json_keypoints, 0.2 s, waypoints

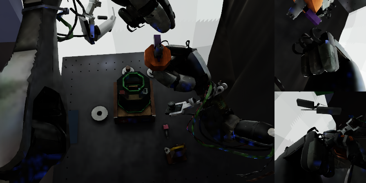R 487 -44 238, -4 60 80, -100 4 -9, 24, tips 40 95 66, 43 44 72, 23 74 2, 36 73 -13, 47 71 -29. L 502 -54 351, -60 -78 -16, 66 -37 -66, 55, tips 33 -113 79, 31 -31 82, 25 -73 17, 41 -70 5, 56 -67 -8. Camera 160 47 690, 50 -6 -86, -13 -99 0
{"right": {"points": [492.7, -115.8, 142.3, 509.2, -44.7, 240.0, 465.5, -42.8, 236.2], "thumb": [40.4, 94.6, 65.6], "index": [42.6, 44.2, 71.6], "middle": [22.7, 74.2, 1.9], "ring": [35.9, 73.0, -12.9], "little": [47.2, 70.9, -29.1]}, "left": {"points": [574.4, 39.7, 370.0, 527.1, -68.3, 326.1, 477.4, -40.3, 375.6], "thumb": [33.2, -113.1, 79.0], "index": [31.0, -30.8, 82.0], "middle": [25.5, -73.2, 16.8], "ring": [40.7, -69.8, 4.8], "little": [56.3, -66.6, -7.7]}}

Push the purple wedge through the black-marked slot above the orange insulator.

{"right": {"points": [494.4, -115.7, 143.4, 497.5, -43.5, 239.7, 477.6, -42.8, 237.8], "thumb": [40.5, 95.1, 65.6], "index": [42.6, 42.9, 72.0]}, "left": {"points": [583.5, 27.4, 391.3, 533.3, -73.0, 330.9, 471.7, -31.7, 374.8], "thumb": [33.1, -114.2, 79.0], "index": [30.7, -29.1, 82.3]}}
